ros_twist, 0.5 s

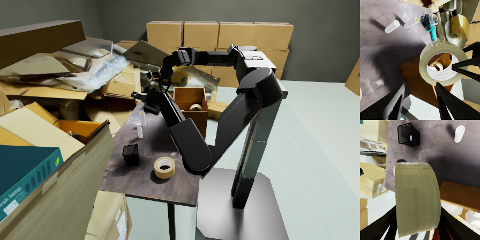R 436 -24 342, 12 42 -90, 19 -90 -39, 52. L 444 114 345, 20 -75 -63, -25 -67 70, 45. Camera 216 869 793, 11 -82 -56, -99 -14 0

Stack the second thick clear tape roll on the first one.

right_twist: {linear: {x: 0.006, y: 0.016, z: 0.001}, angular: {x: 0.03, y: 0.01, z: -0.03}}
right_gripper: {position: 0.012}
left_twist: {linear: {x: 0.000, y: 0.001, z: 0.000}, angular: {x: -0.01, y: -0.01, z: -0.01}}
left_gripper: {position: 0.046}
